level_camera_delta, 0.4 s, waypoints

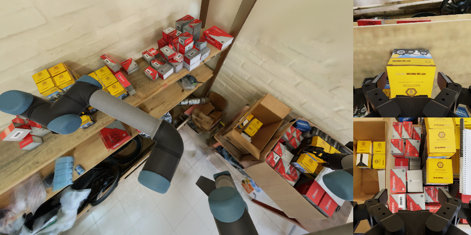R 708 590 33, 26 94 23, 66 0 -75, 85. L -527 571 232, -14 97 20, -81 1 -59, 85. Camera 1049, 1 92 39, 100 -1 0

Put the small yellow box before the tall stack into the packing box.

R500499500500499499500 L500512502500501501501
